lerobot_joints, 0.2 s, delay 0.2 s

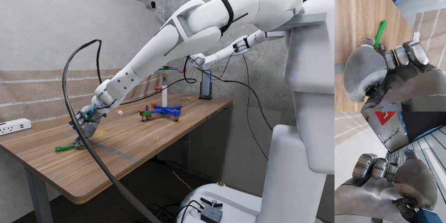R joints 20 -59 -102 -91 47 55 -18, 568 -46 469, -7 100 3, -93 -5 -36, 25, tips -49 -145 233, -46 -176 232, -20 -142 134, 1 -143 131, 21 -149 123. L joints -8 68 98 -68 62 -3 5, 635 542 11, 28 70 -66, 93 -36 1, 19, tips -63 151 217, -63 179 218, -32 149 122, -11 151 120, 9 157 112. Camera -16 916 329, 50 -82 -27, -85 -52 0
{"right_j1.pos": 20.5, "right_j2.pos": -59.0, "right_j3.pos": -102.5, "right_j4.pos": -91.1, "right_j5.pos": 46.9, "right_j6.pos": 55.1, "right_j7.pos": -18.1, "right_grip.pos": 26, "right_thumb_x.pos": -48.7, "right_thumb_y.pos": -144.6, "right_thumb_z.pos": 232.9, "right_index_x.pos": -45.5, "right_index_y.pos": -175.6, "right_index_z.pos": 232.4, "right_middle_x.pos": -19.9, "right_middle_y.pos": -142.3, "right_middle_z.pos": 134.2, "right_ring_x.pos": 1.2, "right_ring_y.pos": -142.9, "right_ring_z.pos": 130.8, "right_little_x.pos": 20.9, "right_little_y.pos": -148.7, "right_little_z.pos": 123.5, "left_j1.pos": -8.3, "left_j2.pos": 67.6, "left_j3.pos": 98.1, "left_j4.pos": -67.6, "left_j5.pos": 61.7, "left_j6.pos": -3.0, "left_j7.pos": 4.7, "left_grip.pos": 20, "left_thumb_x.pos": -63.2, "left_thumb_y.pos": 150.7, "left_thumb_z.pos": 217.4, "left_index_x.pos": -63.0, "left_index_y.pos": 179.2, "left_index_z.pos": 218.2, "left_middle_x.pos": -31.6, "left_middle_y.pos": 148.8, "left_middle_z.pos": 122.2, "left_ring_x.pos": -10.7, "left_ring_y.pos": 150.6, "left_ring_z.pos": 119.7, "left_little_x.pos": 9.0, "left_little_y.pos": 156.5, "left_little_z.pos": 112.4}

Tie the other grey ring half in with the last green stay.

{"right_j1.pos": 20.5, "right_j2.pos": -59.0, "right_j3.pos": -102.5, "right_j4.pos": -91.1, "right_j5.pos": 46.9, "right_j6.pos": 55.1, "right_j7.pos": -18.1, "right_grip.pos": 29, "right_thumb_x.pos": -48.2, "right_thumb_y.pos": -145.4, "right_thumb_z.pos": 232.6, "right_index_x.pos": -45.5, "right_index_y.pos": -175.4, "right_index_z.pos": 232.3, "right_middle_x.pos": -19.9, "right_middle_y.pos": -142.3, "right_middle_z.pos": 134.1, "right_ring_x.pos": 1.1, "right_ring_y.pos": -142.9, "right_ring_z.pos": 130.8, "right_little_x.pos": 20.9, "right_little_y.pos": -148.7, "right_little_z.pos": 123.5, "left_j1.pos": -8.1, "left_j2.pos": 67.0, "left_j3.pos": 98.3, "left_j4.pos": -66.8, "left_j5.pos": 61.6, "left_j6.pos": -3.2, "left_j7.pos": 4.6, "left_grip.pos": 0, "left_thumb_x.pos": -59.8, "left_thumb_y.pos": 156.8, "left_thumb_z.pos": 214.9, "left_index_x.pos": -60.3, "left_index_y.pos": 172.2, "left_index_z.pos": 216.0, "left_middle_x.pos": -31.6, "left_middle_y.pos": 148.8, "left_middle_z.pos": 122.2, "left_ring_x.pos": -10.7, "left_ring_y.pos": 150.6, "left_ring_z.pos": 119.7, "left_little_x.pos": 9.0, "left_little_y.pos": 156.5, "left_little_z.pos": 112.4}
